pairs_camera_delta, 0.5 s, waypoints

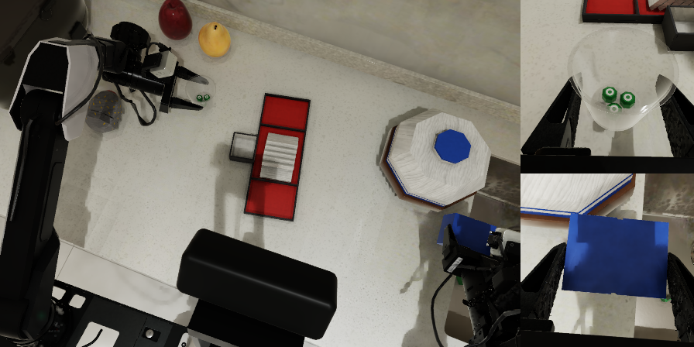R 381 119 673, 25 -56 79, 94 32 -7, 76. L -128 -172 813, 93 23 29, -15 95 -27, 57. Camera 781, 1 -28 -96

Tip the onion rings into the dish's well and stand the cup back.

R: position x=+60 y=+18 z=+26 rotation rx=-0.8 ry=+0.3 rz=+0.7 grip=-14 | L: position x=+10 y=+5 z=-10 rotation rx=+7.2 ry=-3.6 rz=+4.6 grip=-11
